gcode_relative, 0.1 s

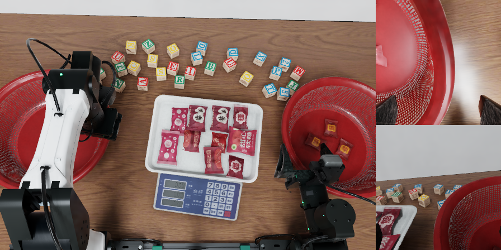R 240 -237 186, 100 6 -7, 5 -100 -8, 100. L 291 259 151, -2 2 -100, -16 -99 -2, 69. Camera 27 70 913, 35 -4 -94, -1 -100 4

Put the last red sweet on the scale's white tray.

T1 G91 G1 X0.0 Y0.0 Z0.0 A0.0 B0.0 C0.0 S100.4
T2 G91 G1 X2.1 Y25.8 Z-2.6 A0.0 B0.3 C-0.4 S75.3
